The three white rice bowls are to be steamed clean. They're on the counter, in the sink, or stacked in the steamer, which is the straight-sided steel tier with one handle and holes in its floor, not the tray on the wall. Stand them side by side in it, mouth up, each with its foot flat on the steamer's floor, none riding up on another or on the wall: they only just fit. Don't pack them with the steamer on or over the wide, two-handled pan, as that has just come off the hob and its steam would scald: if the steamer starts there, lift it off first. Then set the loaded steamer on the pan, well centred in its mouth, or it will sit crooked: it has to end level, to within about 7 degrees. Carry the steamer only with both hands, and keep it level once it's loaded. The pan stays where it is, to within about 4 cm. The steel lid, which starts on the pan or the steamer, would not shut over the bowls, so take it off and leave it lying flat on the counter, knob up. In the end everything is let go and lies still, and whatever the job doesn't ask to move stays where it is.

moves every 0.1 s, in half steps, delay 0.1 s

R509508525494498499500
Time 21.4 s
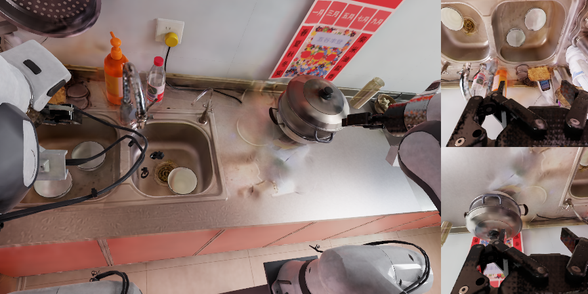C556 R630628361492588548401497489088e632584212 L449633332493589545401500485088e481586187

R517516551490498499500
R530528593482496496500
R535532612478494495500
R539532625477494495500
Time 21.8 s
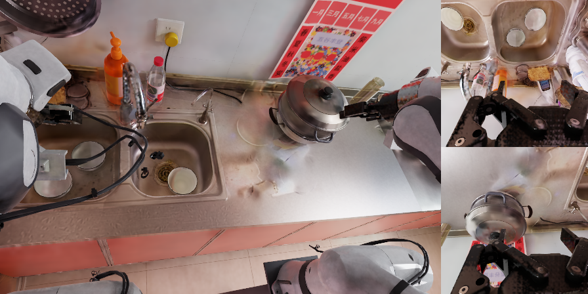C556 R634633374493592539401498487088e632572228 L449633332493589545401500485088e481586187

R541530625477492495500
R538532620475492494500
R538532620474494496500
R539532625474494496500
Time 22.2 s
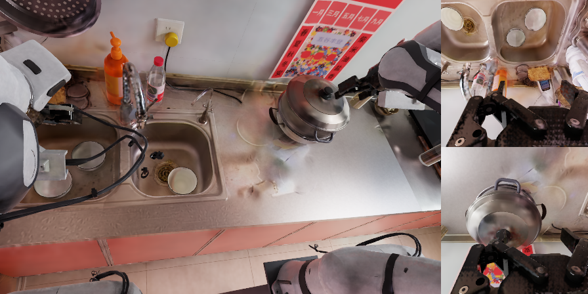C556 R643642399496598522402499482088e632560266 L449633332493589545401500485088e481586187

R539532625475494494500
R535530614477494495500
R532528603480494497500
R522532562488496500500
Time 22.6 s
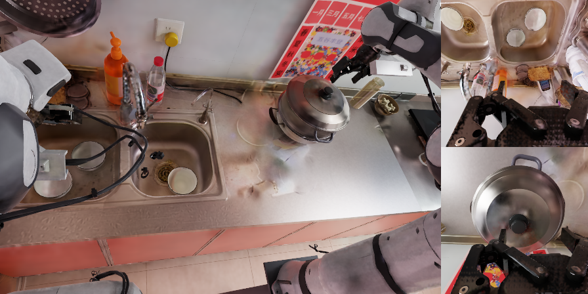C556 R651650424499600504402500478088e629565302 L449633332493589545401500485088e481586187

R512538530494498501500
R499522504
R500504502
hold
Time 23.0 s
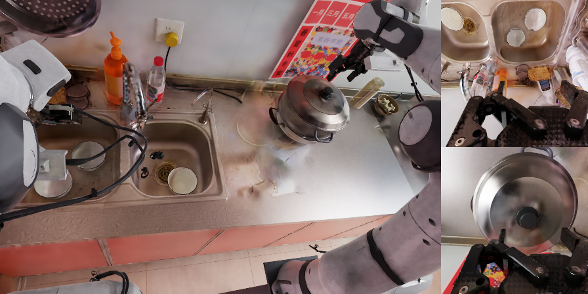C556 R653656430499600500403499477088e629571313 L449633332493589545401500485088e481586187

hold
hold
hold
R498522500500500500472
R498544500500500500472
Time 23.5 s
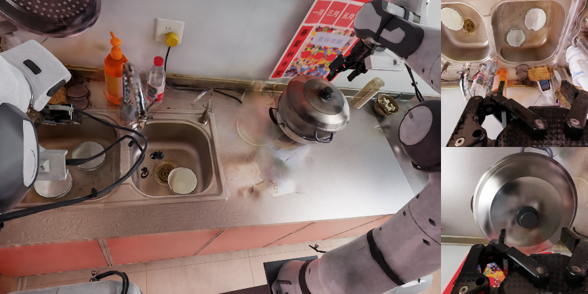C556 R653656430499600500403499477087e629571313 L449633332493589545401500485088e481586187

R500560502500500498475
R502560502500500500485
R500546502500500500495
R500536502
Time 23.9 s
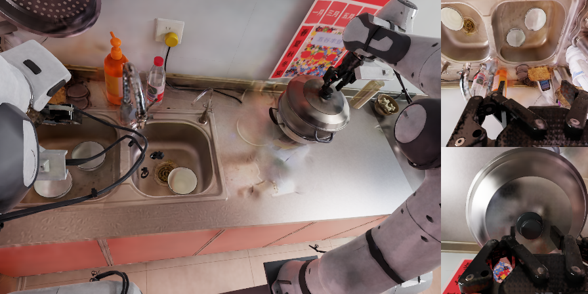C556 R653668430499600499403499477060e628573315 L449633332493589545401500485088e481586187

R500516502502500500460
R500504502502500500460
R500498500500500500460
R498500500500500500460
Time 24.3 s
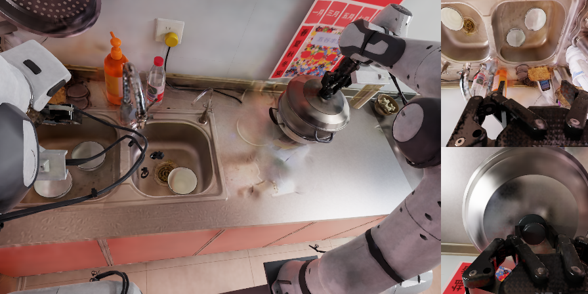C556 R653671430499600500403499477038e629573316 L449633332493589545401500485088e481586187

R498500500500500500462
R500500500500500500462
R503476496500500500462
R507450493
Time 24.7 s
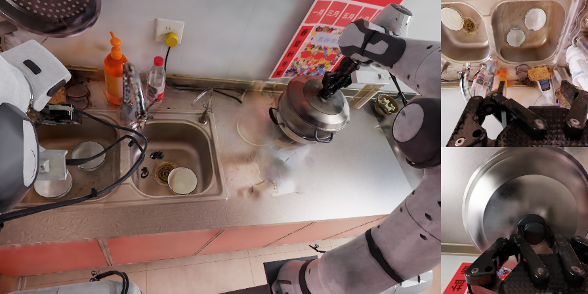C556 R653671430499600499403499477038e629573315 L449633332493589545401500485088e481586187

R535434466
R561440442500498498490
R584466417500496500490
R585476411500494500490
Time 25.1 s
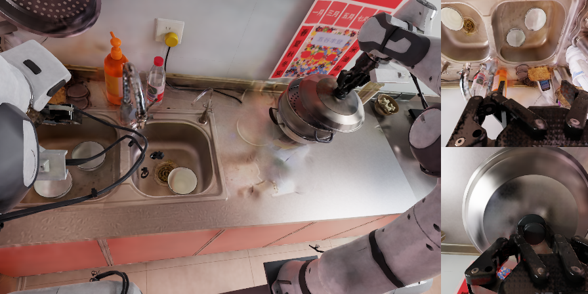C556 R662660422499600499403499476038e631568308 L449633332493589545401500485088e481586187

R589484409
R589488409502496498490
R589494409
R589496409502496498490
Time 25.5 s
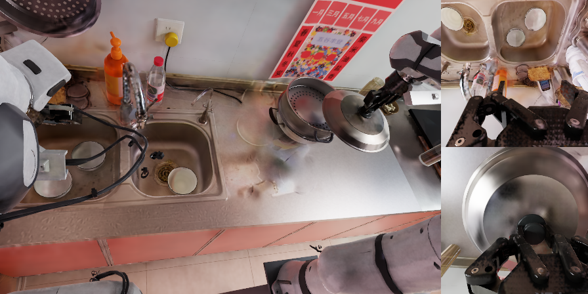C556 R681658402499600499404499473038e635563294 L449633332493589545401500485088e481586187

R589500411502494500490
R589506411502494500490
R581540422500494498490
R570568433500494498490
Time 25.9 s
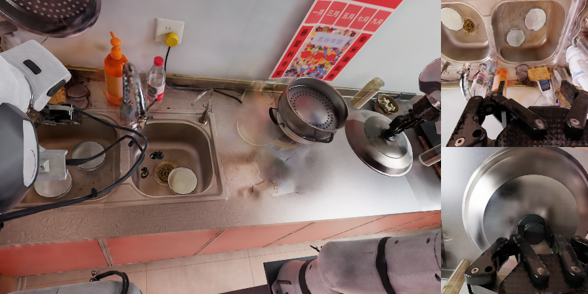C556 R700660382499600499405499469038e638561286 L449633332493589545401500485088e481586187

R542604461
R525618483502496500490
R508624503502494498490
R503622506
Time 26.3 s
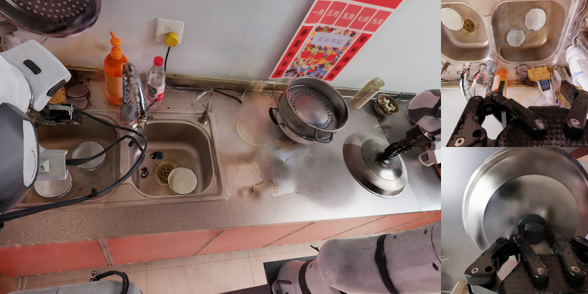C556 R708683374499600499406499466038e640563291 L449633332493589545401500485088e481586187

R503600505502498500490
R503582505
R505554507
R503542506
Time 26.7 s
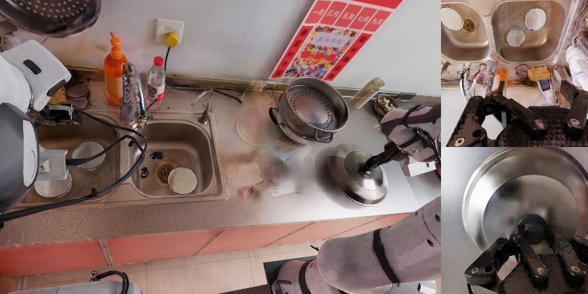C556 R708704374499600499406499465038e643568304 L449633332493589545401500485088e481586187

R503528505
R504522503
R503514505
R501510504
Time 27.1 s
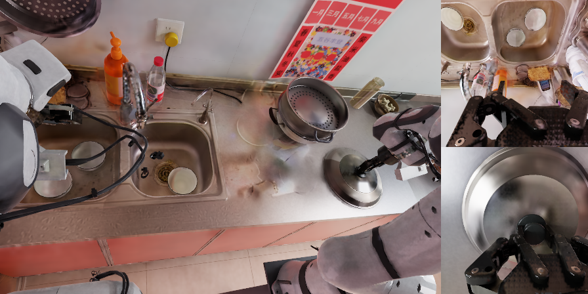C556 R708711374499600499406499465038e644571309 L449633332493589545401500485088e481586187

R503502505502498498522
R504500501500498500522
R504500501500500500522
R502500500500500500515
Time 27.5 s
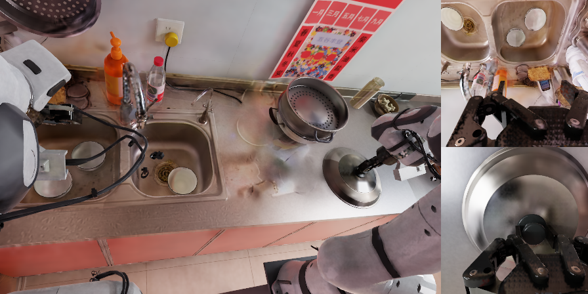C556 R708712374499600499407499464050e644571310 L449633332493589545401500485088e481586187

R502500502500500500506
hold
hold
hold
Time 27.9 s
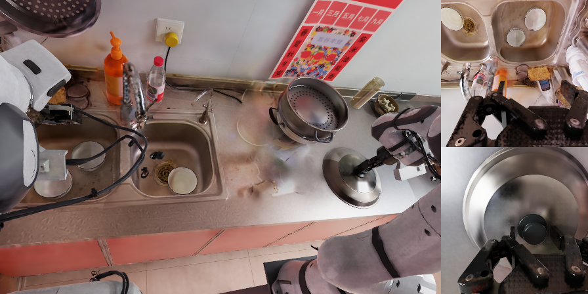C556 R708712375499600499407499464061e644571310 L449633332493589545401500485088e481586187

hold
hold
R500476502 L527506512499498496460
R499450506 L552512521497496494460
R488418529500498500466 L588520538493494491460
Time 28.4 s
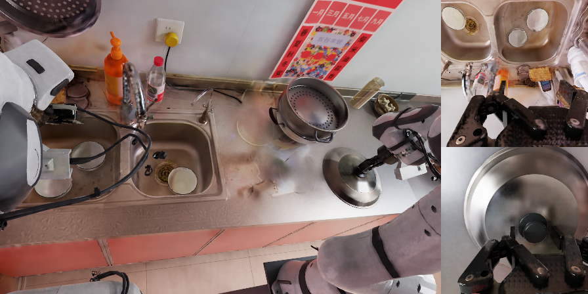C556 R708709375499600500407499464061e644571309 L452633333494589545401502484080e481585188

R477408549500498500466 L603522547492492487460
R470412573498498500469 L618524553492492485468
R473416579498498500479 L618524553492492485477
R472418583498498498489 L620526553492492485486
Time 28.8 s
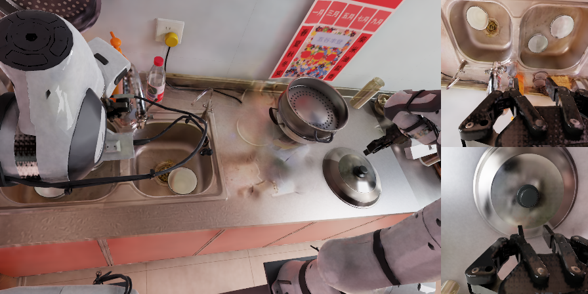C556 R703691387499600500407499463032e641567303 L474639342501592539403510478044e478576198

R470418583 L620524553492492485495
R467430590498498500500 L622524555492492485500
R468438599498496500500 L622524553492492485500
R467458608 L620524555492490483500
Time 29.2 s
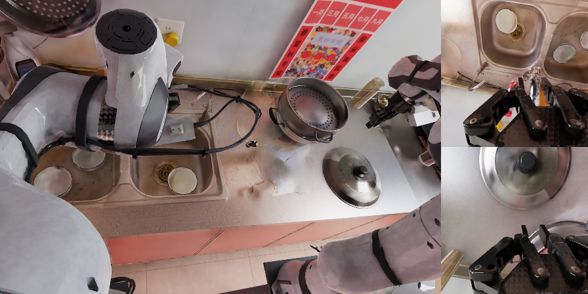C556 R696674406500600500408500461026e638569308 L501645353509594534406520471034e477566215

R462470612498498500500 L620524555492490483500
R460488616 L620526553492492485500
R462496616500498502500 L622526553492492485500
R468508599 L622524553492492485500
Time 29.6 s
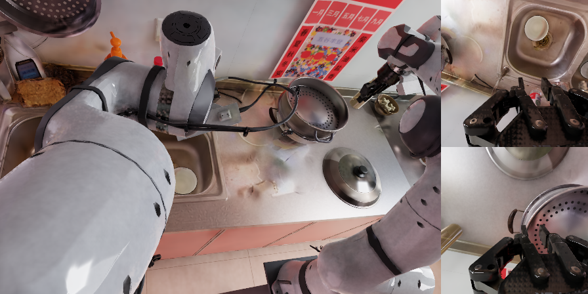C556 R686669434499600500409499458026e638580323 L530651365520594528412530463034e481560239

R477516580498498500500 L622524555492492485500
R490530543 L622524555490492483500
R495540520 L622526555490492483500
R502526502 L620526555492492485500
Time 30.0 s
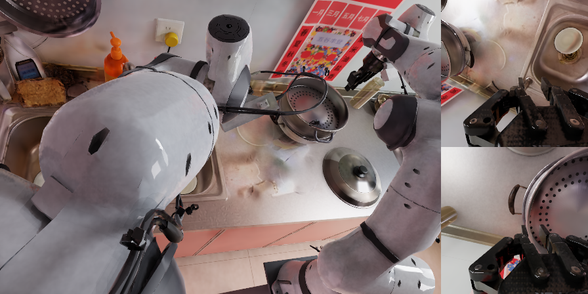C556 R683674444500600499409499458026e639590333 L552656374529593524418537456034e485560258

R500504502 L622524553492492485500
R498492502 L622524553492492485500
L619524557492492485500
L621524557492490485500
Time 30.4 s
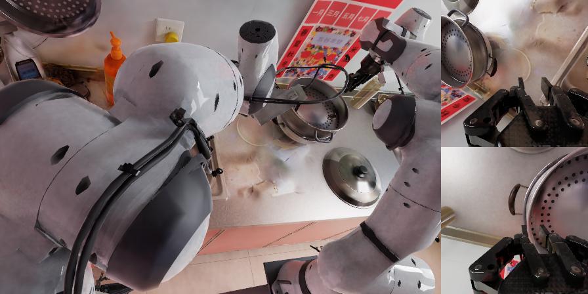C556 R683676445499600499409499458026e639590334 L578662385538590520426543449034e491568279

L624524556492492485500
L622526555492492485500
L619526557492492485500
L612530552494492487500
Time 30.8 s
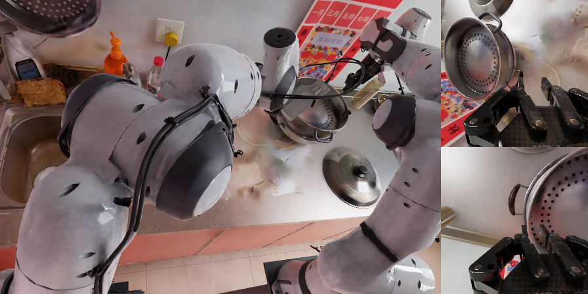C556 R683676445499600499409499458026e639590334 L604668396548586517435548441034e501582297

L605534547493494489500
L570536532497496495500
L541538524
L513518510
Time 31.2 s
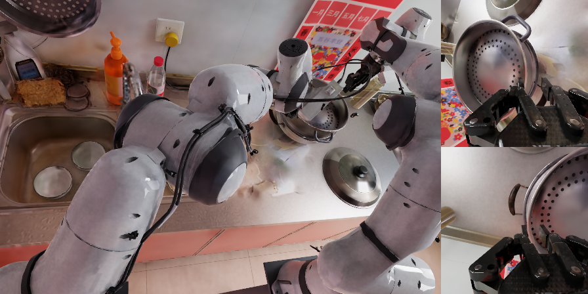C556 R683676445499600499409499458026e639590333 L623676403553583516440550437034e512598307

L505502505
L498496502
hold
hold
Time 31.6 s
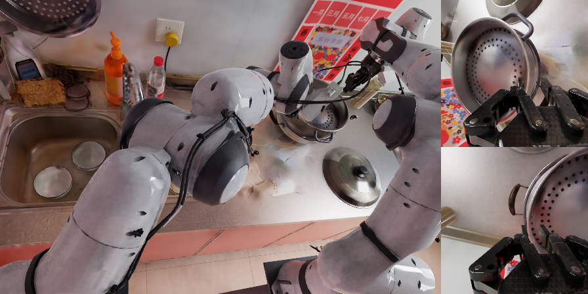C556 R683676445500600499409499458026e639590334 L624677404552584516440550437034e514601308

hold
R500524500 L512514504
R500546498 L525530506
R502558502 L533538509
R501550504 L531536510
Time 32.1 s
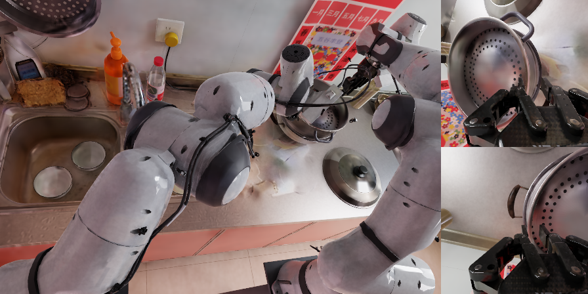C556 R683682444500600499409499458026e639591334 L627682404552584516440549437034e516604308

R502536502 L521524511
R500530502 L517520508
R500518502502500502474 L509512505500500500466
R499506504502500502474 L503504505500500500466
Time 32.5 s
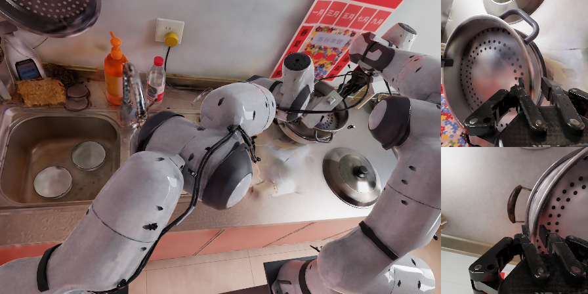C556 R683690444500600499409499458025e639593336 L631687406552584516440549437032e519611310

R502498502502500500478 L500498502500500500469
R500498502500500500487 L500498500500500500479
R500500502500500500489 L500500500500500500488
R500500502500500500489 L500500500500500500490
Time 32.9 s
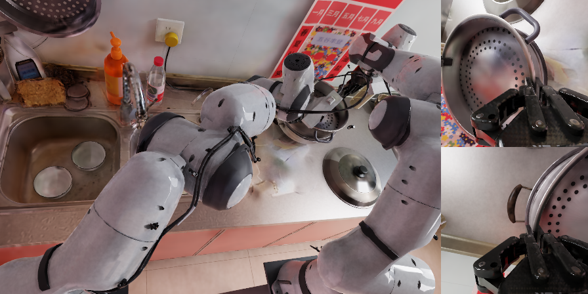C556 R683690444499600499409499458012e639593335 L631687406552584516440549437011e520612310

R500500500500500500489 L500500500500500500490
R497478495 L497476495500502500490
R493454489 L493454491
R476452454500504500490 L471450464500504498490
R462472422500508498490 L452468437500508498490
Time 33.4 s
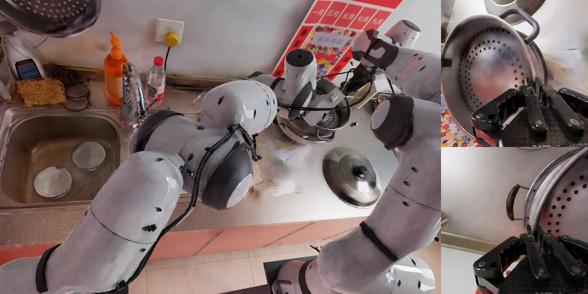C556 R682684443499600499409499458011e638590332 L630682405552584515439549437011e518607309

R450498398500510498490 L435494418500510498490
R448500398502510498490 L435496418500510498490
R450500394500510500490 L437494417500510498490
R448498394500510500490 L435492416500510498490
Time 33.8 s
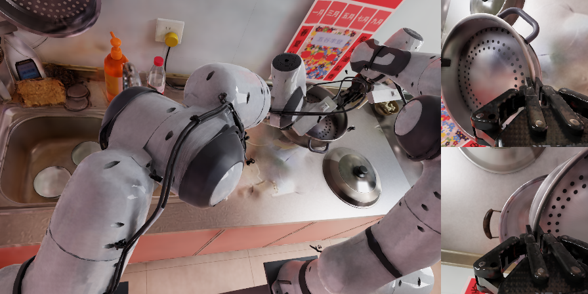C556 R671683423499600499406499465011e633574317 L617681389553584511435548442010e506589302

R448500396502510498490 L435494418501510496490
R448498398502512498490 L434494420503510496490
R448500396502510498490 L437494419502510498490
R448500396500510500490 L437492417500510498490
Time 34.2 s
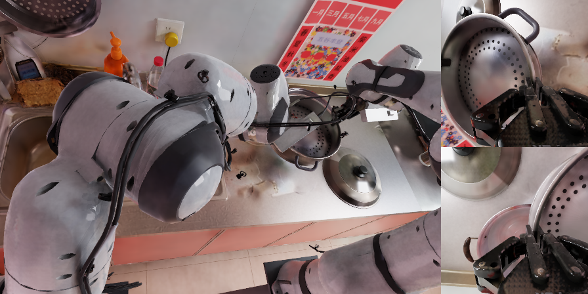C556 R660682401499600499404499473011e631564297 L603681371554584507431549447010e496576293

R448500396500510498490 L437492419500510498490
R448498398502510498490 L436492420500510498490
R449504404502510498490 L440496425502510498490
R452508407502510498490 L445498428502510498490
